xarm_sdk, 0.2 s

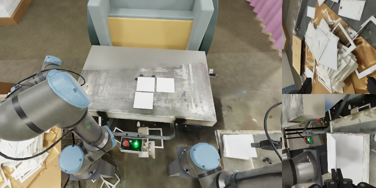R 62 -614 96, 13 81 -57, -9 -56 -82, 3. L 271 574 167, -59 49 -64, 49 -42 -76, 88. Camera -105 -29 972, 50 1 -87, -2 -100 -2
right.set_servo_cartesian([61.8, -613.5, 95.7, -124.8, 0.0, -8.8])
right.set_gripper_position(27)
left.set_servo_cartesian([271.5, 574.1, 166.6, -130.1, 0.1, 50.0])
left.set_gripper_position(849)

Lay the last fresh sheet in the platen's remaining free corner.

right.set_servo_cartesian([101.1, -601.1, 148.5, -128.0, 1.3, -9.2])
right.set_gripper_position(0)
left.set_servo_cartesian([271.6, 574.2, 166.7, -130.1, 0.0, 50.0])
